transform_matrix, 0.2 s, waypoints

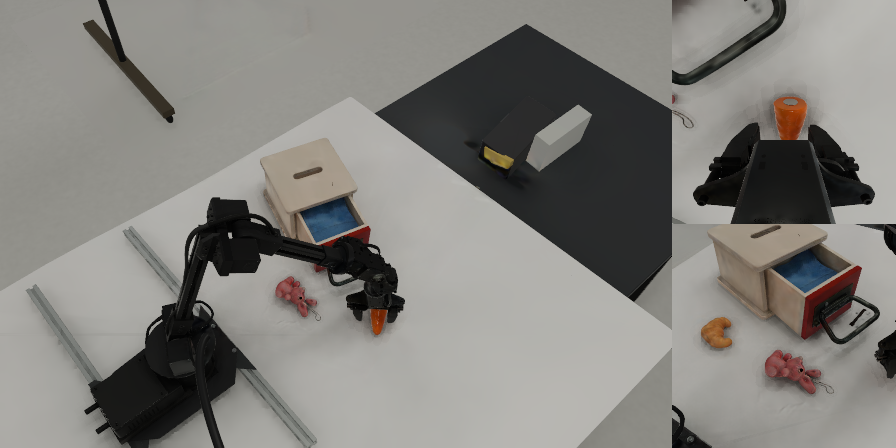R 310 -135 40, 6 0 -100, 71 -70 4, 49. Camera -75 -489 1005, 38 46 -80, 77 -64 0
matrix: 0.698 0.714 0.059 0.310 0.715 -0.699 0.005 -0.135 0.044 0.039 -0.998 0.040; gripper: 0.049

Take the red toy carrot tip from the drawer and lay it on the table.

matrix: 0.704 0.705 0.083 0.313 0.708 -0.706 -0.011 -0.136 0.051 0.066 -0.997 0.089; gripper: 0.050
